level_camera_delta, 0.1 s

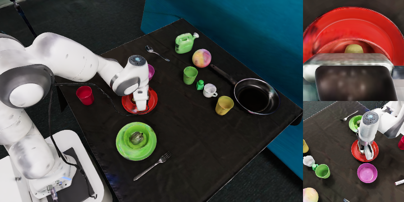R -56 832 548, 0 100 0, 11 0 -99, 39. Camera 860, 0 84 54, 100 0 0

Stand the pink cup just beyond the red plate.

R500500500500500500501
